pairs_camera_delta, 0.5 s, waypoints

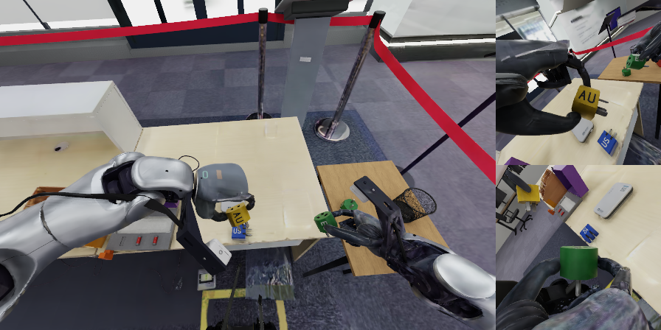R 200 146 457, -89 21 41, 38 -15 91, 41, tips 72 93 130, 61 146 131, 38 110 68, 21 117 74, -1 120 70. L -26 106 413, 20 57 79, -91 40 -6, 44, tips 54 -92 137, 44 -153 138, 17 -116 74, -1 -125 83, -22 -128 77. Camera 638, -3 -58 -82

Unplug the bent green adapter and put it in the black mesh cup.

R: position x=+189 y=-41 z=+37 rotation rx=+7.6 ry=+27.7 rz=-5.5 grip=-14 thumb thumb_x=+0 thumb_y=+0 thumb_z=+0 index index_x=+0 index_y=+0 index_z=+0 | L: position x=+0 y=+0 z=+0 grip=-12 thumb thumb_x=+0 thumb_y=+0 thumb_z=+0 index index_x=+0 index_y=+0 index_z=+0 middle middle_x=+0 middle_y=+0 middle_z=+0
